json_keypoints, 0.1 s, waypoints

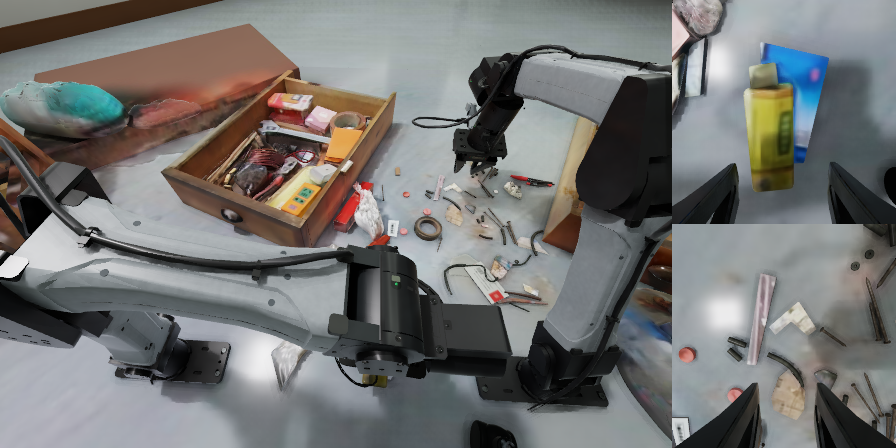R 430 -268 100, 16 3 -99, -10 -99 -5, 35. L 17 -54 115, 18 -11 -98, -12 -99 9, 56. Camera -86 -7 557, 60 7 -80, 6 -100 -4
{"right": {"points": [410.5, -271.2, 218.1, 433.0, -240.4, 101.0, 427.3, -295.4, 98.5]}, "left": {"points": [-4.3, -41.2, 232.8, 12.6, -91.8, 118.8, 21.9, -16.9, 112.1]}}

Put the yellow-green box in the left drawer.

{"right": {"points": [426.2, -200.3, 198.1, 450.2, -169.6, 81.2, 442.1, -224.1, 78.3]}, "left": {"points": [-5.4, -40.9, 232.6, 14.8, -87.3, 117.5, 23.3, -13.1, 113.4]}}
